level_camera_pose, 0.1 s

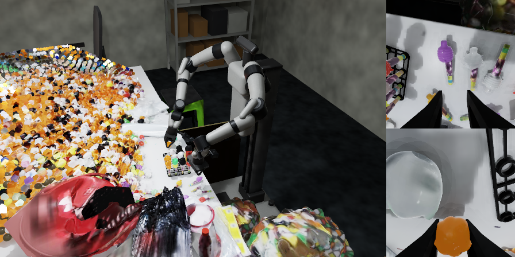R -147 1219 1610, -25 97 -4, -14 -8 -99, 28. L 23 1141 1283, 0 98 20, 50 18 -85, 26. Camera 1242, 0 56 83, 100 0 0
R463805652475597496486492401028 L506785571500598520550518415026

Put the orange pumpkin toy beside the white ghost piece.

R463806652474597495486491401000 L506785571500598520550518415028
